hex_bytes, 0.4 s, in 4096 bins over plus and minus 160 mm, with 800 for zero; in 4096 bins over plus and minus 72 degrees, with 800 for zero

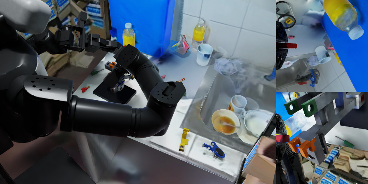R -80 893 992, -21 59 78, -77 -59 25, 14. L -75 887 1029, 88 42 22, 47 -79 -40, 11. Camera 1068, 0 76 65, 100 0 0

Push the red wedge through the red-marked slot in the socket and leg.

7F07FE7F98017FC806FFF7FD80F7F97FB8027FFB84
